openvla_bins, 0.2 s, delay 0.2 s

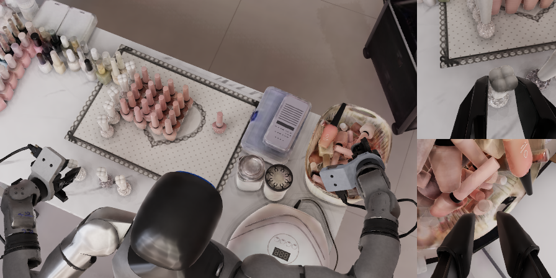R 317 25 1282, 4 -33 94, -41 -86 -29, 20. L -295 60 1317, 49 -39 78, 80 56 -22, 22. Camera 1320, 0 -37 -93

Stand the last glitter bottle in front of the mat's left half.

129 127 133 130 128 127 60 128 128 128 129 127 128 110
